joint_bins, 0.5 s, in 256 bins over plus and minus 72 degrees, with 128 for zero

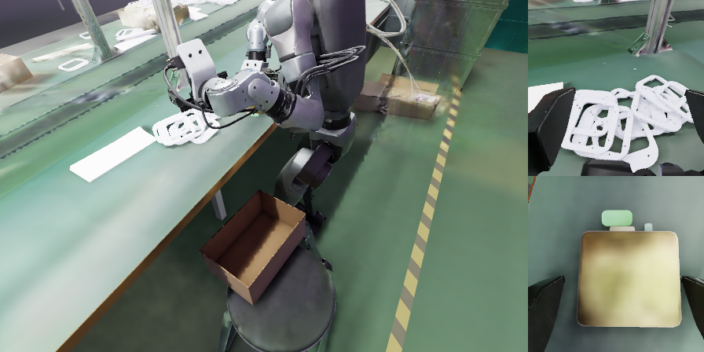R joints -77 -7 69 -21 31 80 33, 121 98 14, -17 38 -91, 92 39 -1, 81. L joints 13 18 78 -41 -25 49 -81, 152 287 140, 91 -32 -27, -32 -95 4, 82. Camera -294 632 424, 41 -54 -73, -82 -57 -4

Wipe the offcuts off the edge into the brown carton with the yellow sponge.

118 109 109 110 149 138 130 255 136 129 123 130 119 121 135 255
